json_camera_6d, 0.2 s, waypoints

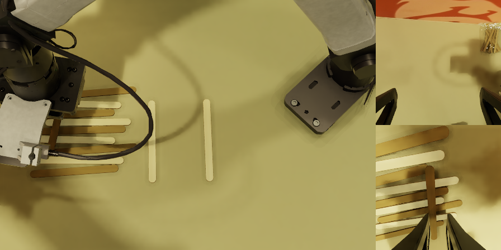R -178 -24 755, -4 33 94, -99 -16 1, 21. L -453 75 429, -33 -4 94, 71 -66 22, 98. Camera 737, 0 -33 -94
{"right": {"position": [-0.178, -0.024, 0.755], "rotation": [-0.152, 0.931, -0.331, -0.987, -0.158, 0.009], "gripper": 0.021}, "left": {"position": [-0.453, 0.075, 0.429], "rotation": [-0.619, -0.747, -0.244, 0.715, -0.664, 0.220], "gripper": 0.098}}

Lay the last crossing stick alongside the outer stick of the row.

{"right": {"position": [-0.174, -0.022, 0.762], "rotation": [-0.144, 0.935, -0.324, -0.989, -0.145, 0.022], "gripper": 0.021}, "left": {"position": [-0.453, 0.075, 0.429], "rotation": [-0.618, -0.747, -0.244, 0.715, -0.663, 0.220], "gripper": 0.098}}
